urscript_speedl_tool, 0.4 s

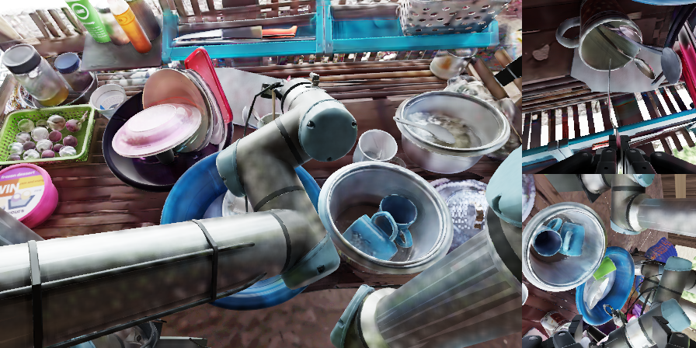R 341 344 333, -73 62 -30, -42 -75 -51, 74. L 41 516 484, -12 57 81, -98 -21 0, 7. Camera 768, -3 89 46, 100 3 0

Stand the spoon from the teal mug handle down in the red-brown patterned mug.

speedl(in_tool([0.000, 0.000, 0.000, 0.00, 0.00, 0.00]), a=5) # right
rq_move(37) # right
speedl(in_tool([0.047, -0.012, 0.034, 0.00, 0.00, 0.00]), a=5) # left
rq_move(255) # left
